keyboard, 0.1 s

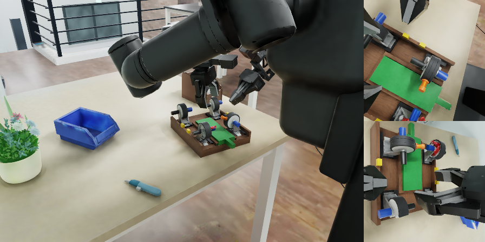R 191 446 998, -66 67 -34, -46 1 89, 0. L 96 432 956, 24 97 2, -52 15 -84, 79. Camera 551, 0 47 88, 100 0 0

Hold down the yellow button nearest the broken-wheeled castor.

L> r1 w3 q4 l2 x9
